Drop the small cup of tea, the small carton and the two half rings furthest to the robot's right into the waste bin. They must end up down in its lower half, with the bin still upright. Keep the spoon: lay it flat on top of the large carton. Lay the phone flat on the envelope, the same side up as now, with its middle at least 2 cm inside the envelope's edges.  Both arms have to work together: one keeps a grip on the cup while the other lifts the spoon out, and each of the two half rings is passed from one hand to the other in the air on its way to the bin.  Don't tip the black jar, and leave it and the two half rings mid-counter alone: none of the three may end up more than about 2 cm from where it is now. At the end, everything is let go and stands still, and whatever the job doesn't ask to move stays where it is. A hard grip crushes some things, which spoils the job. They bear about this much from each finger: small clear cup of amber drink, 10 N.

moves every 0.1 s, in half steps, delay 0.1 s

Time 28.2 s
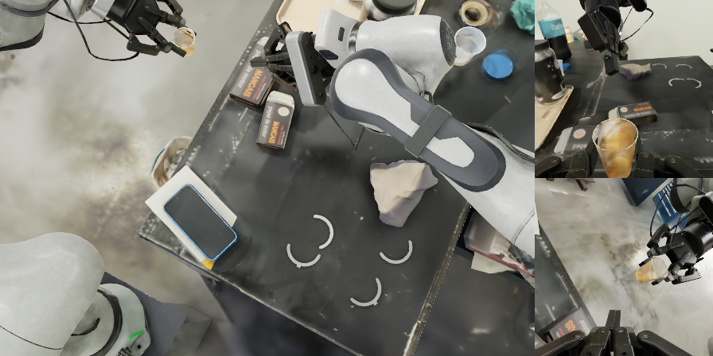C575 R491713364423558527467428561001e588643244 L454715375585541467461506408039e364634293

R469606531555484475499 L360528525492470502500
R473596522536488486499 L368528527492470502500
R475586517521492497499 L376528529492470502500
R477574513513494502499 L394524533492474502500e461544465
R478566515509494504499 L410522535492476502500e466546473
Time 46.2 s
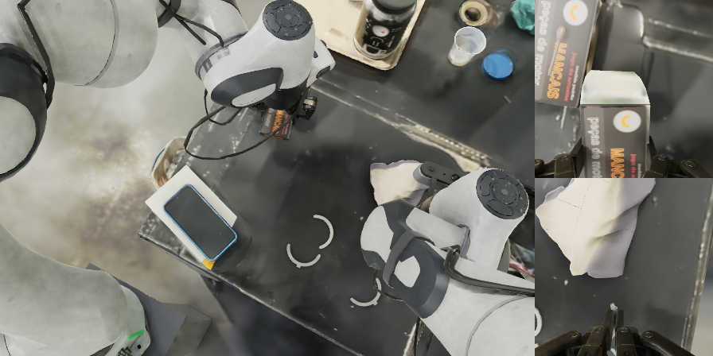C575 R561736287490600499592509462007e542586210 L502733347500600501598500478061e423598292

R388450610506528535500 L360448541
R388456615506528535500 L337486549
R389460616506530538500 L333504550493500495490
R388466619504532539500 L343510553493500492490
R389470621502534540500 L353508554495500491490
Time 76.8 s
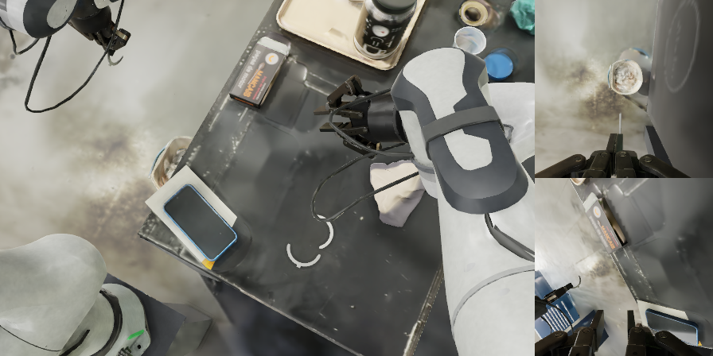C575 R521695328435571526538560430028e540585210 L415733381499600500593501463003e388601284

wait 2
L499496498
L499496498
L498496497
L498496497
L498496497
L498496497
L498496497
R499500503501500502540 L498496497501500502540
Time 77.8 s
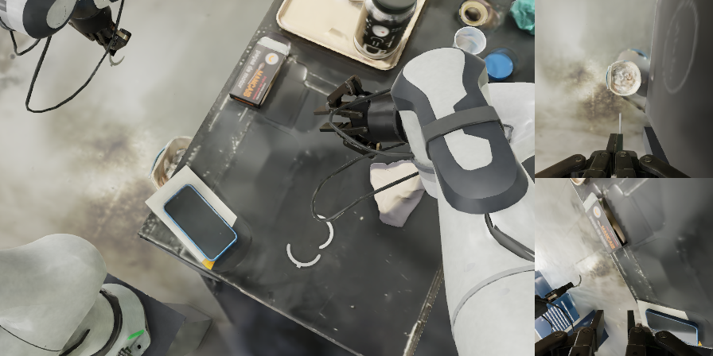C575 R521695328435571526538560430028e540585210 L415734381500600500593500463003e387602285

R499500503501500502540 L498496497501500502540
R499500503501500502540 L498498497501500502540
R499500503501500502540 L498498497501500502540
R499500503501500502534 L497498495501500502540
R499500503501500502521 L497498495500500500540
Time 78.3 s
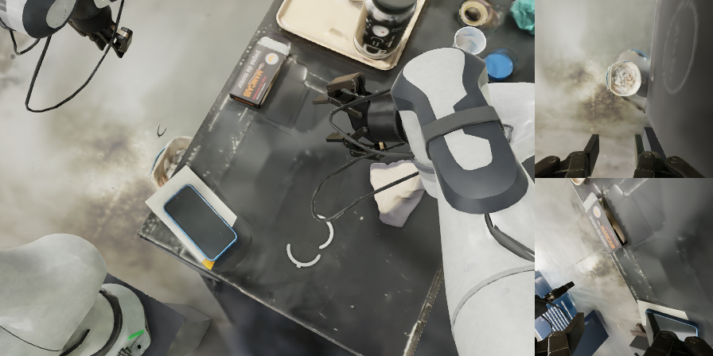C575 R521695328435571526538560430079e540585211 L415733381500600500593500463053e387602285

R500500504501500502508 L499500494500500500535
L499500494498500501523
R500498504 L501502495498500501511
R500498504 L502500496
L501500497
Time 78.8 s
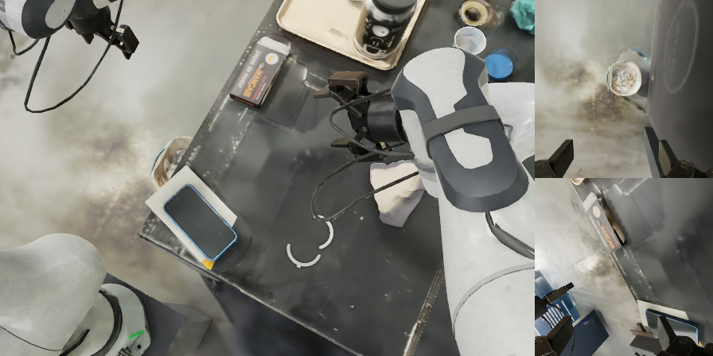C575 R521695328435571526538561430088e540586211 L415733381500600500593500463088e387602284

hold
hold
hold
hold
hold
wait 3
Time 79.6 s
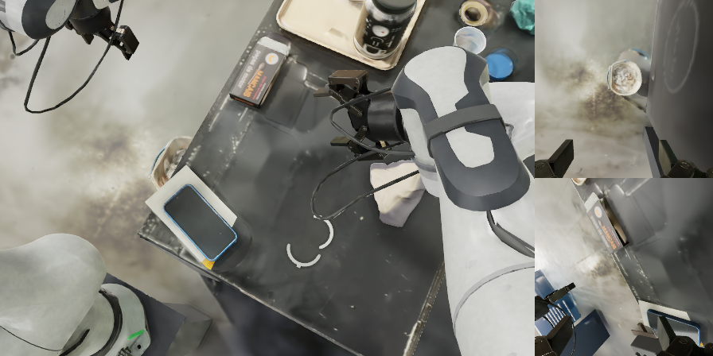C575 R520695329434571526538561430088e540586211 L415733381500600500593500463088e387601284

hold
hold
hold
hold
hold
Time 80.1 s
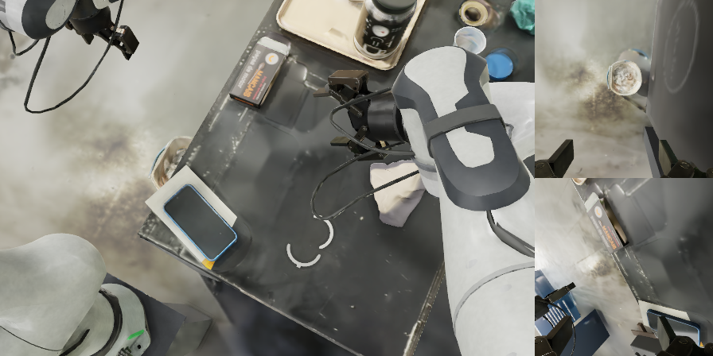C575 R520695329434571526538561430088e540586211 L415733381500600500593500463088e387601284

hold
hold
hold
hold
hold
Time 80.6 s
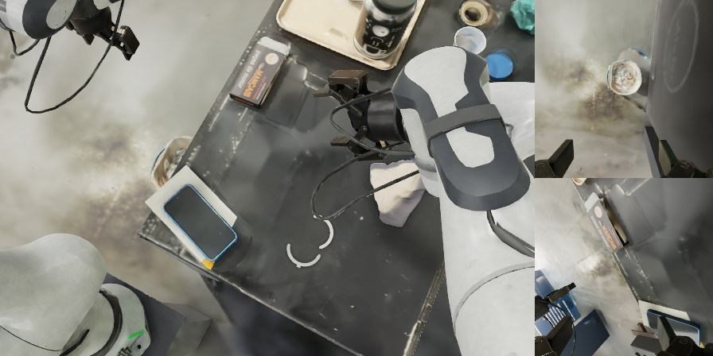C575 R521695329434571526538561430088e540586211 L415733381500600500593500463088e387601284

hold
hold
hold
hold
hold
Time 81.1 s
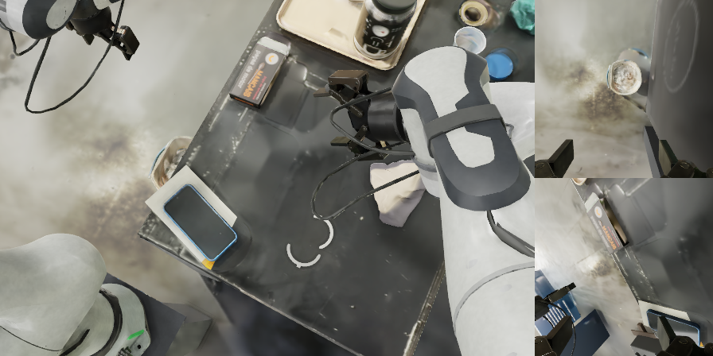C575 R521695329434571526538561430088e540586211 L415733381500600499593500463088e387601284

done
